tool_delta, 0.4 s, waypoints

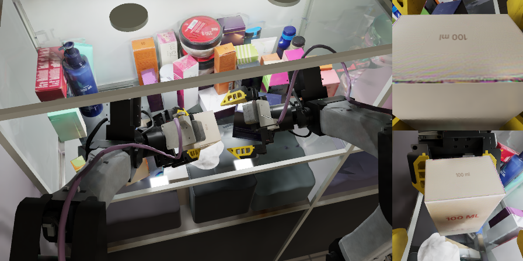R 71 653 453, -96 27 -1, -14 -45 88, 94. L -12 677 446, 73 49 47, 28 42 -86, 63. Camera 820, 0 83 56, 100 0 0

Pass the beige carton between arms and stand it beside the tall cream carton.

R478474467494486518501 L501492491538494473490
